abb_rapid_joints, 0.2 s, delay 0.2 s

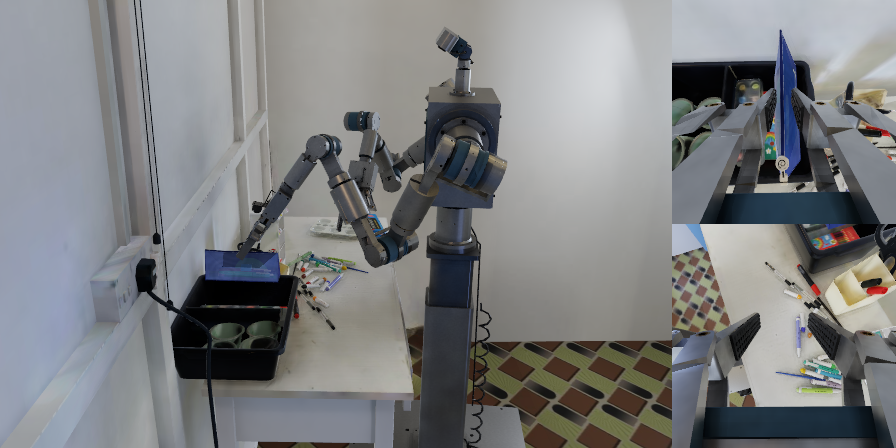R joints 140 -79 -118 -114 64 110 -9, 304 -28 179, 14 56 -82, 97 -25 -1, 64. L joints -112 -114 125 -114 32 114 -24, 562 231 199, 57 4 -82, 8 -100 1, 20. Camera 83 1828 880, 13 -93 -34, -99 -14 0
T_ROB_R: MoveAbsJ [139.7,-78.5,-118.3,-113.8,64.5,110.2,-8.7], vmax, fine, tool0;
T_ROB_R: g_MoveTo 64.4;
T_ROB_L: MoveAbsJ [-111.7,-113.8,125.4,-113.8,31.6,114.0,-23.9], vmax, fine, tool0;
T_ROB_L: g_MoveTo 20.1;

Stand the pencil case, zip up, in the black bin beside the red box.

T_ROB_R: MoveAbsJ [139.5,-78.8,-118.0,-113.8,64.2,110.7,-8.9], vmax, fine, tool0;
T_ROB_R: g_MoveTo 66.2;
T_ROB_L: MoveAbsJ [-111.9,-112.5,129.1,-111.3,31.4,114.1,-30.1], vmax, fine, tool0;
T_ROB_L: g_MoveTo 9.3;
